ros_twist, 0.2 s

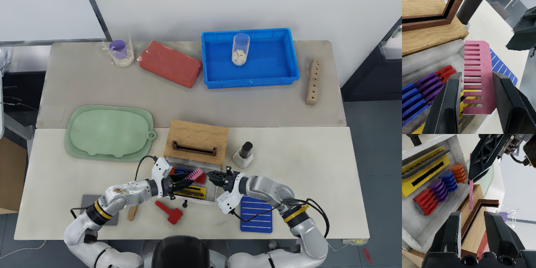R 264 -65 171, 30 82 -48, 37 37 85, 21. L 267 4 149, 34 -86 -38, -70 -51 51, 27. Camera 56 -44 1085, 35 1 -94, 1 -100 -1

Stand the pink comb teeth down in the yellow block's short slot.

right_twist: {linear: {x: 0.012, y: 0.027, z: -0.016}, angular: {x: 0.00, y: 0.00, z: 0.00}}
right_gripper: {position: 0.020}
left_twist: {linear: {x: 0.000, y: 0.000, z: 0.000}, angular: {x: 0.00, y: 0.00, z: 0.00}}
left_gripper: {position: 0.000}
